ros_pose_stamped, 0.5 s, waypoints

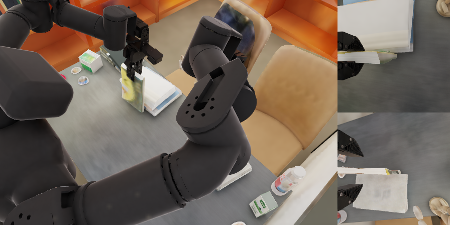R 470 -166 300, -17 -9 -98, 97 -19 -15, 54. L 436 229 197, -16 2 -99, -98 -12 16, 19. Camera 90 -401 981, 36 42 -83, 76 -65 0
right_pose: {position: {x: 0.4699, y: -0.1662, z: 0.3005}, orientation: {x: -0.767, y: -0.634, z: 0.096, w: 0.020}}
right_gripper: {position: 0.0541}
left_pose: {position: {x: 0.4358, y: 0.2287, z: 0.1971}, orientation: {x: 0.745, y: -0.663, z: -0.066, w: 0.047}}
left_gripper: {position: 0.0187}

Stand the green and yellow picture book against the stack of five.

right_pose: {position: {x: 0.4701, y: -0.1663, z: 0.3013}, orientation: {x: -0.767, y: -0.634, z: 0.096, w: 0.021}}
right_gripper: {position: 0.0548}
left_pose: {position: {x: 0.4371, y: 0.2283, z: 0.1853}, orientation: {x: 0.747, y: -0.660, z: -0.062, w: 0.053}}
left_gripper: {position: 0.0000}
